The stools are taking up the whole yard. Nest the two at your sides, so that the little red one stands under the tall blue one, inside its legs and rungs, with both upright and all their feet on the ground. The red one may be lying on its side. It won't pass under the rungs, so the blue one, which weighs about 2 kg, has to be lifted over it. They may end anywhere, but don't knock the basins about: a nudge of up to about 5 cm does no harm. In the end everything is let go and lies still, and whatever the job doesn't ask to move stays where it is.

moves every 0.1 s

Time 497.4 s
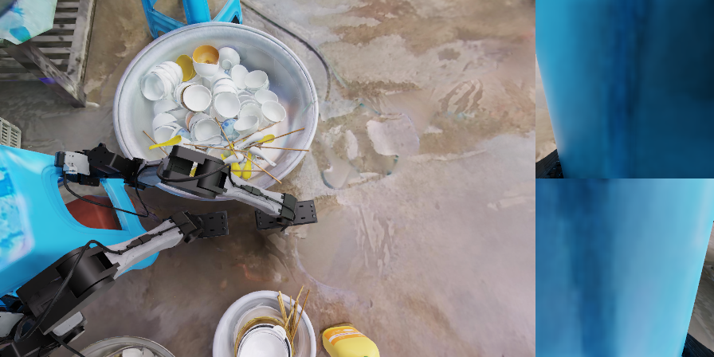C573 R356692311401510503501484599044 L334692220412508546547511588042

R511418497512488543490 L512493504481513523490
R510410498512488543490 L512483504481513522490
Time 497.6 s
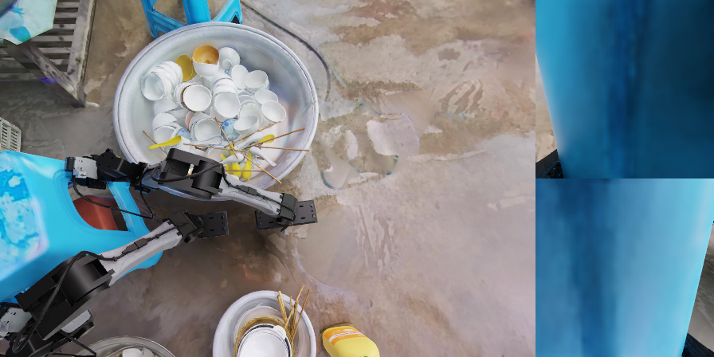C573 R356701310401510502501484599044 L334701220412508546547510588042

R509403498512489543490 L511475504482513522490
R507396499511489543490 L509467504482513522490
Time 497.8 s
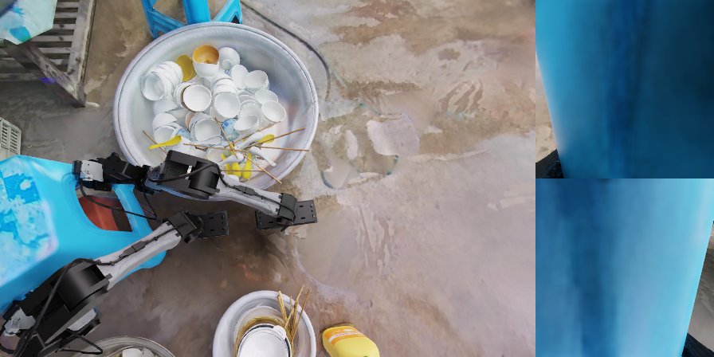C573 R357707310401511502500484599044 L335707220411509546546510588042

R505392500511489543490 L508463504483513522490
R502392500510489540490 L506460503484513520490
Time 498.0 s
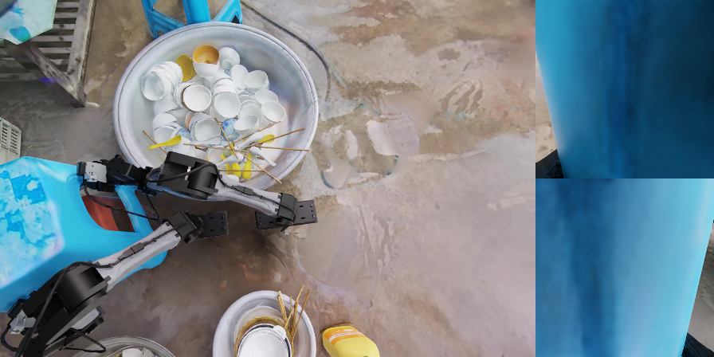C573 R357710310400510502501485599044 L335709220412508546547512588042

R500396501510490537490 L505464502486512518490
R499401501510490534490 L504465502488511516490
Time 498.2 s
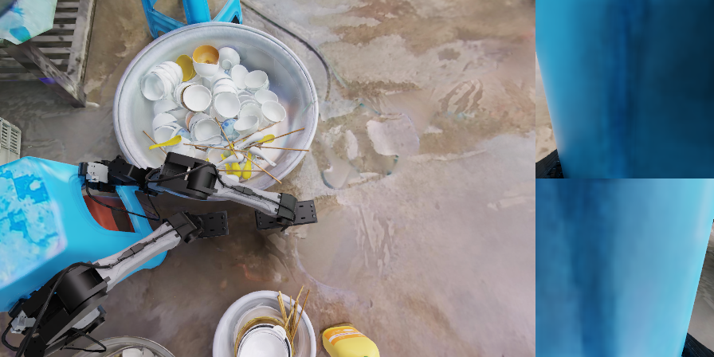C573 R357711311400509502501486599044 L335709220412507546547513588042

R497407501509490530490 L503467502489511514490
R496415501508491527490 L502469503490510512490
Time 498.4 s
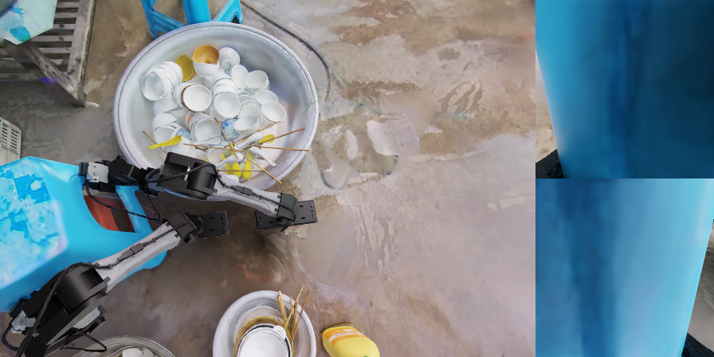C573 R357711311400509502501486599044 L335709220411507546547513588042

R496423502507491524490 L502472503492509510490
R495432502505492521490 L501475503493508508490
R494441502504492517490 L500478503494508506490
R495451503503493514490 L500482504496507504490
